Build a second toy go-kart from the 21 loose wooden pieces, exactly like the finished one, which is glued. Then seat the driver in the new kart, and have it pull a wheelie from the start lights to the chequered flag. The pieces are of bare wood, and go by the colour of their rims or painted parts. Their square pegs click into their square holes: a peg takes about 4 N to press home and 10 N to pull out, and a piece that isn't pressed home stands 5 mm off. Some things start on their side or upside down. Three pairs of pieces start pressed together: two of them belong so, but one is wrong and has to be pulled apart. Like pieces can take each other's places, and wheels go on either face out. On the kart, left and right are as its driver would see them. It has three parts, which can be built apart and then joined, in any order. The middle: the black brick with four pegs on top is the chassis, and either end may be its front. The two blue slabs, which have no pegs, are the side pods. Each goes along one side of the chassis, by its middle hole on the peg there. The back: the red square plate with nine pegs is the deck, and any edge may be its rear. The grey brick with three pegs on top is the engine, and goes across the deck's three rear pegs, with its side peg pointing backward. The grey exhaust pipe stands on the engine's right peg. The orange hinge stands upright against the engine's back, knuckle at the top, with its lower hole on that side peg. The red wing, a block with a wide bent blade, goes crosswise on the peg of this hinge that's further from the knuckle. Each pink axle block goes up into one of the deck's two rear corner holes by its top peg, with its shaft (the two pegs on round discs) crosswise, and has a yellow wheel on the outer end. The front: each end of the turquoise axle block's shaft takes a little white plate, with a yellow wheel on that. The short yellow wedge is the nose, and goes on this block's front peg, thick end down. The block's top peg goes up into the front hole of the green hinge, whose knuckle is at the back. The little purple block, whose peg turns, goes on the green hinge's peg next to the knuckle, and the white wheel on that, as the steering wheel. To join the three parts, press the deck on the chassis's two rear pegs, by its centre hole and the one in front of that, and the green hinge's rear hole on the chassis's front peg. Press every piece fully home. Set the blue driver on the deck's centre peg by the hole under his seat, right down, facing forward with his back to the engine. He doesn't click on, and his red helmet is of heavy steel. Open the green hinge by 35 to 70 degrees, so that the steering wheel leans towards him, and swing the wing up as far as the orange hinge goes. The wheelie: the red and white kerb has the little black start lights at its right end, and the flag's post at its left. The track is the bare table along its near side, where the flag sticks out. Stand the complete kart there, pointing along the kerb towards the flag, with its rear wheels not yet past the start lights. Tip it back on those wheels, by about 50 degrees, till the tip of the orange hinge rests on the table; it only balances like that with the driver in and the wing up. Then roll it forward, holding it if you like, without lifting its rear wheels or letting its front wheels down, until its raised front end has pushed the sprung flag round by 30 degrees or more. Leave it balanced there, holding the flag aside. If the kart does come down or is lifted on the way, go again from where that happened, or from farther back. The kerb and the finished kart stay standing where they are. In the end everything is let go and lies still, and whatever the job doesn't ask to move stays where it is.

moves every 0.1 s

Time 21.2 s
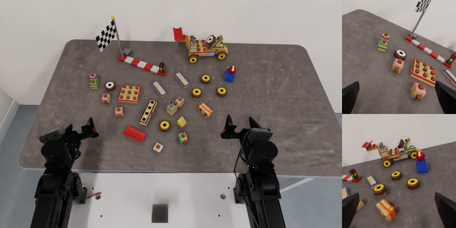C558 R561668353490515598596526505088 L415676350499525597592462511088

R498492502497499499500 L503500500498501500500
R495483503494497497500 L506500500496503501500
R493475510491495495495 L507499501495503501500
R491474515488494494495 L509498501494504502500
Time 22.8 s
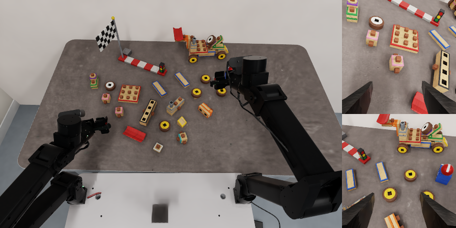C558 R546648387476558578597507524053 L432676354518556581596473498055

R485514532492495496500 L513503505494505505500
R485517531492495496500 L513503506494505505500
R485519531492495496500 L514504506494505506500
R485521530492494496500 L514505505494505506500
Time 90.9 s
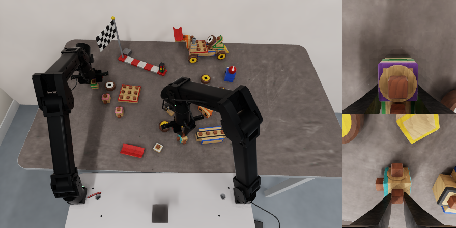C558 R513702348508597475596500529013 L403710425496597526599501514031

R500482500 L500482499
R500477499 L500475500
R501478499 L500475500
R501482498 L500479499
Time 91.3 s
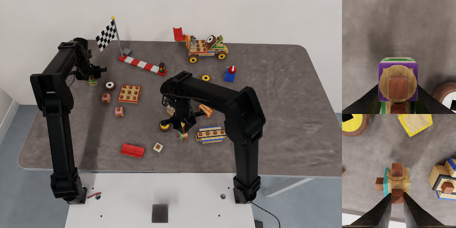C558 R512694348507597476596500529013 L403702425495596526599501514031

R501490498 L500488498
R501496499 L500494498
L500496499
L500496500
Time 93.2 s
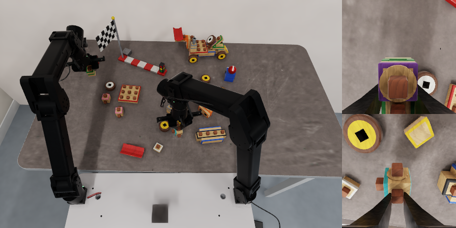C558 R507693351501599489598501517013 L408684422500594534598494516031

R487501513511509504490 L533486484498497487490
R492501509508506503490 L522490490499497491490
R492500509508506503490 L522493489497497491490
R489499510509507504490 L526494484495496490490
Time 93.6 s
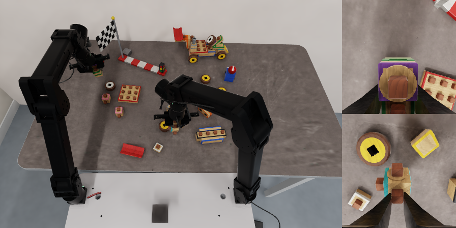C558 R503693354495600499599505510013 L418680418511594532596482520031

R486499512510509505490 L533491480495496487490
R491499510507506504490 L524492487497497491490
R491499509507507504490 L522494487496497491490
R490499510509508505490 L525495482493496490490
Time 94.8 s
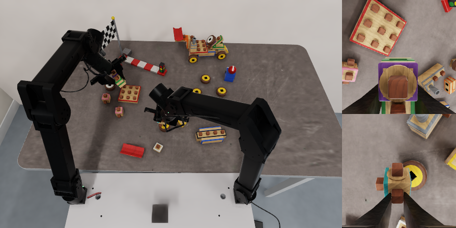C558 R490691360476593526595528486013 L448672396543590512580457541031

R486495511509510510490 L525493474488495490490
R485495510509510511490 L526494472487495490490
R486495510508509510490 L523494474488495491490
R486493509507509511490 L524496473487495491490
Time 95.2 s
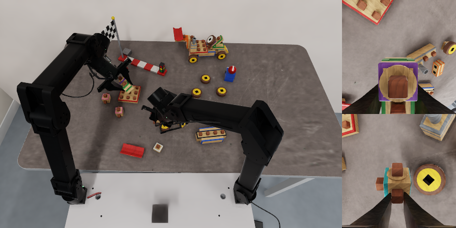C558 R484690362468588536589541479013 L458670386552585502572455552031

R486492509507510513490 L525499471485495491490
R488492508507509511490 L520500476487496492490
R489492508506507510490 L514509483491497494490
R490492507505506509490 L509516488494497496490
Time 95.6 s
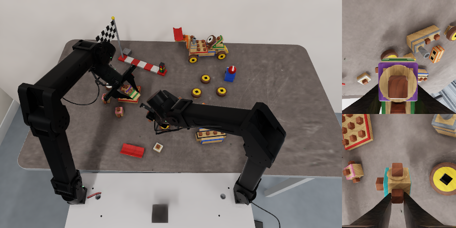C558 R480689363461581543581553474013 L464673378559580492566458562031

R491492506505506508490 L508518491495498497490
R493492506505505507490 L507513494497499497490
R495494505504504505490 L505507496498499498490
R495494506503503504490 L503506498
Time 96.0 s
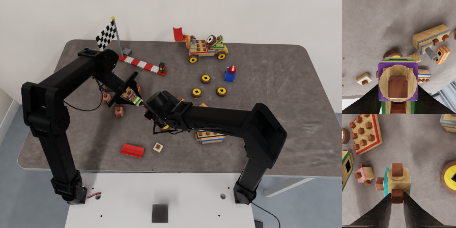C558 R478687364457577547575559471013 L466678375561579490564459565031

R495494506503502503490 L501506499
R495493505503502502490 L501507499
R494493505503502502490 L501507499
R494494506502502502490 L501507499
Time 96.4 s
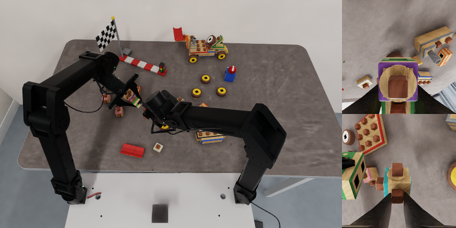C558 R476685364456576549574561471013 L466681375561579490564459565031

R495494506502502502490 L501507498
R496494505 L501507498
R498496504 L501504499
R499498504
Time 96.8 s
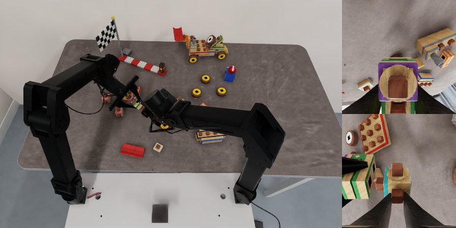C558 R475684365456575549573562470013 L466683375561579490564459565031

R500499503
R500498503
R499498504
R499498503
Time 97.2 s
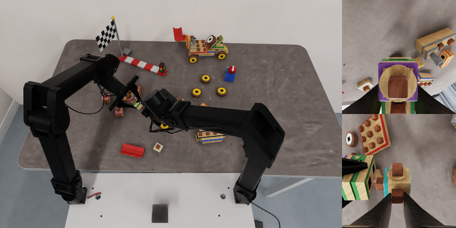C558 R475684365456575550573562470013 L466683375561578490564458565031

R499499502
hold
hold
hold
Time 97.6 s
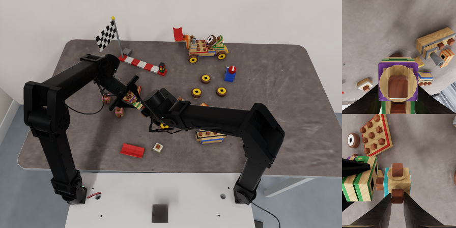C558 R475684366456574551572563471013 L467683375561578490564458565031

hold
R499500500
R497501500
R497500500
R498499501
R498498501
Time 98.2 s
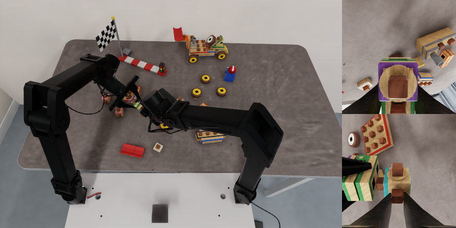C558 R474684366456574551572563471013 L467683375561578490564458565031

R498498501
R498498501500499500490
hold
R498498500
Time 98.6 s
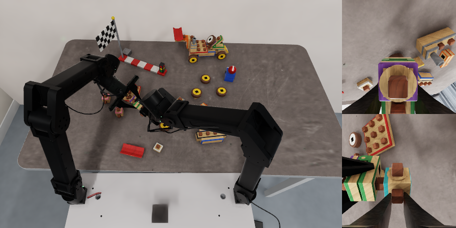C558 R473684366456574551572563471013 L467683375561578490564458565031

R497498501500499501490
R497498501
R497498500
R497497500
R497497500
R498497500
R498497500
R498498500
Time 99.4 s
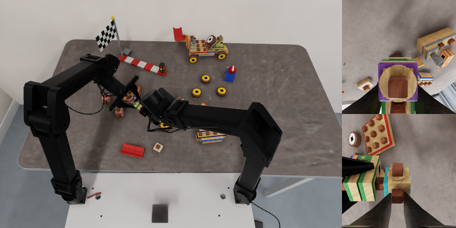C558 R473684366456574550572563471013 L466683375561578490564459565031

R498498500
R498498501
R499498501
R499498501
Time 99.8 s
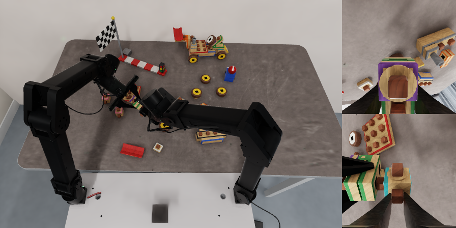C558 R473684366455574550572563471013 L466683375561578490563459565031

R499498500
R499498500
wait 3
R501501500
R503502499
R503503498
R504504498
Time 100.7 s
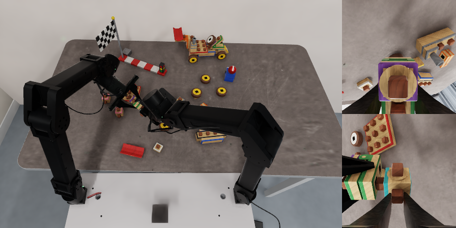C558 R473683366454573550572564472013 L466683375562578490563458565031

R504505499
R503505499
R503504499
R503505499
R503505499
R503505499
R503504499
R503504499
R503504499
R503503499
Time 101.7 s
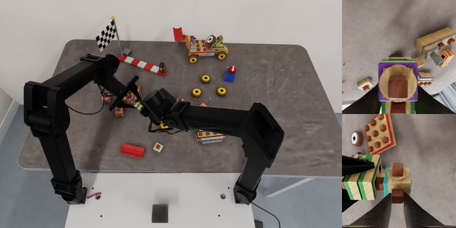C558 R474684366454573551571564472013 L467683375561578490564458565031

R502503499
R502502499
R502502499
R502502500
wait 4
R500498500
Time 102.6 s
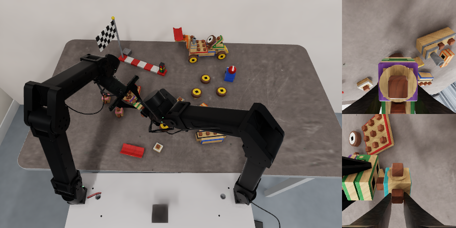C558 R474684366455574550572564472013 L467683375561578490564458565031

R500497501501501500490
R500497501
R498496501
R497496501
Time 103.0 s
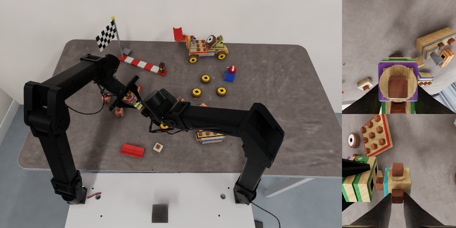C558 R475684366456574551572563472013 L467683375561578490564458565031

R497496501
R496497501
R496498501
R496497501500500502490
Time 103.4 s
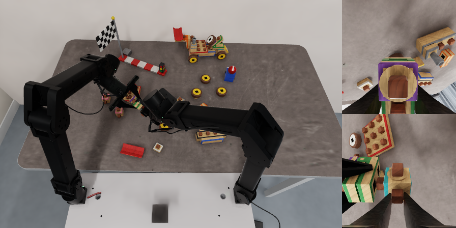C558 R474684366455573551572563472013 L467683375561578490564458565031

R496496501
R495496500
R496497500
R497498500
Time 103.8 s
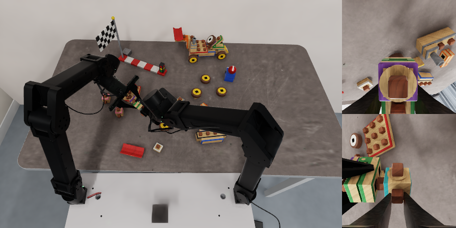C558 R474684367455573551572564472013 L467683375561578490564458565031

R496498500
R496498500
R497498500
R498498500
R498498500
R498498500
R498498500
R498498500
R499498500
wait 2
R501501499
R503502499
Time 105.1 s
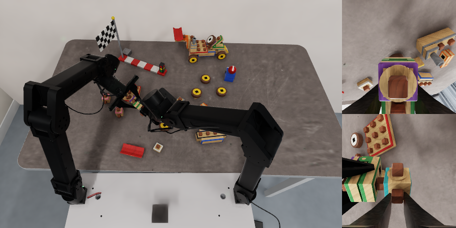C558 R473683366454573551571564472013 L466683375561578490563459565031

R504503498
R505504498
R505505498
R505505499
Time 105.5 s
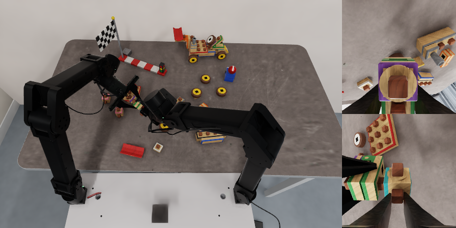C558 R473683366453571552570566473013 L467683375561578490564459565031

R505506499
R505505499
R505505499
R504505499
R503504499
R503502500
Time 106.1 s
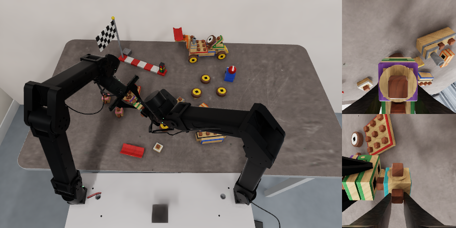C558 R474684366453572551571565472013 L467683375561578490564459565031

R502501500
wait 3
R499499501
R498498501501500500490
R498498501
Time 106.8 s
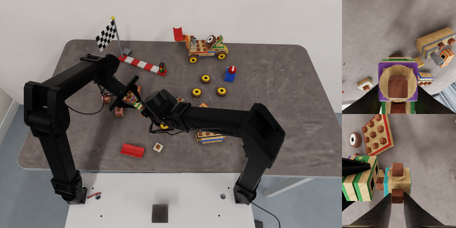C558 R474684366454573551571565472013 L467683375561578490564459565031

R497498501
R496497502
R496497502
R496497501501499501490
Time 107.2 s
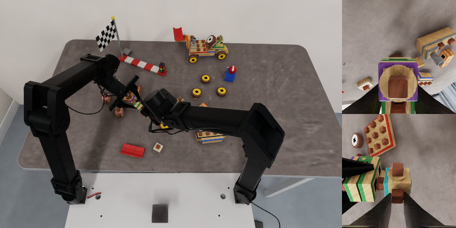C558 R474684366454572551571565472013 L467683375561578490564459565031

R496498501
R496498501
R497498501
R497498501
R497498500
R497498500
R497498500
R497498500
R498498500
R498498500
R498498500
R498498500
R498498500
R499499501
